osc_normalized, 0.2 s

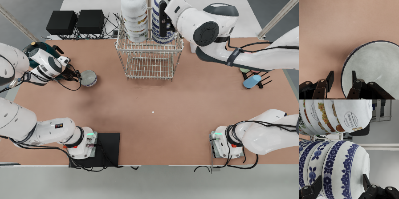R 570 -79 554, 92 20 -35, 34 8 94, 77. L 466 640 68, 7 -16 -99, 35 -92 17, 39. Camera -55 18 936, 36 1 -93, -1 -100 -2

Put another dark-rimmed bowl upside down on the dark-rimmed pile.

[-0.004, 0.001, 0.001, 0.003, 0.001, 0.003, 0.16, 0.000, 0.000, 0.000, 0.000, 0.000, 0.000, 0.11]
